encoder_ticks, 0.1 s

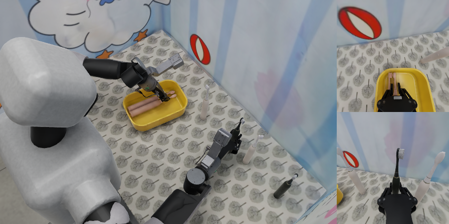R joints -7 10 -14 -96 8 8 -3, 529 -122 89, 95 22 -21, 23 -97 -1, 24. L joints -29 48 51 -107 -98 46 54, 450 193 38, 45 -7 -89, -17 -98 -1, 17. Camera 12 -403 1118, 32 42 -85, 80 -60 0
1969,2164,1888,957,2137,2138,2016,24,1719,2590,2630,836,937,2568,2668,17

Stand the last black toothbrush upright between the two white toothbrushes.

1970,2163,1886,963,2136,2133,2016,0,1724,2580,2642,856,963,2556,2646,17
